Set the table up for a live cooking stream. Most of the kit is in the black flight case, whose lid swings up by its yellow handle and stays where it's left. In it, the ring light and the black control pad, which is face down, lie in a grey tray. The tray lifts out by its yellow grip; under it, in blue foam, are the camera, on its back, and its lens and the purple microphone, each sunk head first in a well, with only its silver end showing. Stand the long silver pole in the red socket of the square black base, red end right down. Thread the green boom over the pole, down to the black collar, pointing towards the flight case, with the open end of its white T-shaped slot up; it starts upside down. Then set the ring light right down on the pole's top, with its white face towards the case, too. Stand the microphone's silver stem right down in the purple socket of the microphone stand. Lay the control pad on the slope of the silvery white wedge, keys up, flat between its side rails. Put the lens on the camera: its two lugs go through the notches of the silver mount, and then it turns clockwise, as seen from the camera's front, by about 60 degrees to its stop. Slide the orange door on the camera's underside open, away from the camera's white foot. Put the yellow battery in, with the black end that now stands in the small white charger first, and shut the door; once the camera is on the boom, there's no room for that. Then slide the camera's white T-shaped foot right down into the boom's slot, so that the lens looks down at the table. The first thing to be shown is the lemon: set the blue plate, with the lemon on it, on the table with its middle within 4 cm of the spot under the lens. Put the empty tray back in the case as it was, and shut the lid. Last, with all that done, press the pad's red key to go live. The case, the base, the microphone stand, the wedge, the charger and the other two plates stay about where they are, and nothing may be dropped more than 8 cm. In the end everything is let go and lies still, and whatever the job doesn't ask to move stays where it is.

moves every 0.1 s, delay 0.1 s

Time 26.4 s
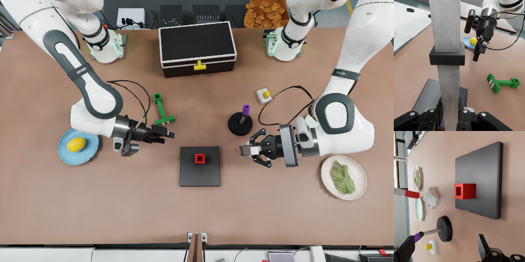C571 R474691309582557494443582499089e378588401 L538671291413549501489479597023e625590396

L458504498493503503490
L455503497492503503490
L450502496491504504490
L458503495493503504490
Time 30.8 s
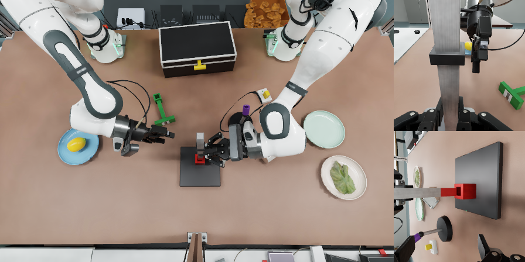C571 R474691309582557494443582499089e378588401 L502685293410543501501500600023e612605387

L500504499
L500503499
L500502498
L500502499
L499502499
L499502499
hold
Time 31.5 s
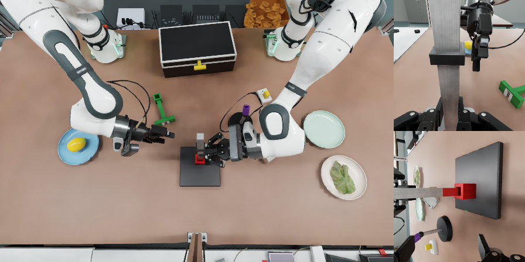C571 R474691309582557494443582499089e378588401 L502686293410543501501500600023e612605387

hold
hold
L499499498
L499499499
hold
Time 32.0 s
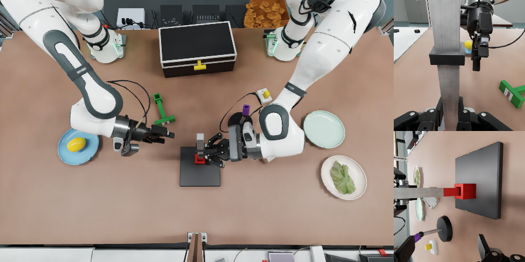C571 R474691309582557494443582499089e378588401 L501687293410543501501500600023e612606387

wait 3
L501502500
L501504500
L501505500
L500506500
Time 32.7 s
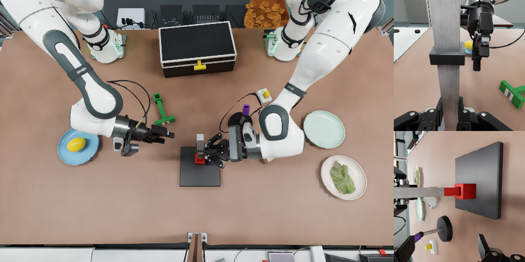C571 R474691309582557494443582499089e378588401 L502687292410543501501500600023e612606386

L500507500
L500507500
L500508500
L501508500
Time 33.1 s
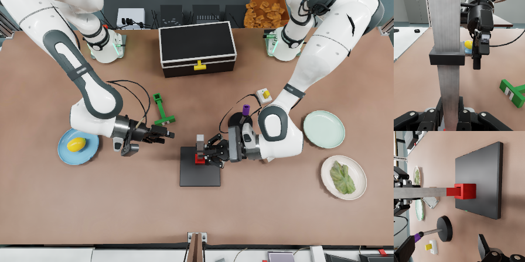C571 R474691309582557494443582499089e378588401 L501689293409542501501500600023e612607386

L501506500
L501504500
L501502500
hold
